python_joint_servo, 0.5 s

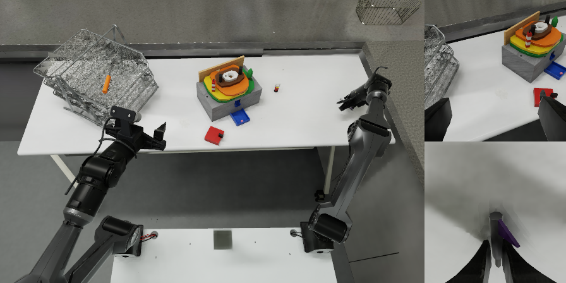R joints -28 147 -130 10 58 113, 520 -552 17, 35 -5 -93, -52 82 -24, 9. L joints -18 45 -41 0 29 0, 252 206 293, 84 -27 -46, -32 -95 -3, 83. Camera -141 47 895, 49 -2 -87, -3 -100 1
right.servo_j([-0.491, 2.570, -2.263, 0.178, 1.008, 1.968])
right.gripper.move(0.009)
left.servo_j([-0.319, 0.779, -0.716, 0.001, 0.507, 0.003])
left.gripper.move(0.083)

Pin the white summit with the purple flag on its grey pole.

right.servo_j([-0.494, 2.543, -2.340, 0.168, 1.112, 1.988])
right.gripper.move(0.000)
left.gripper.move(0.084)
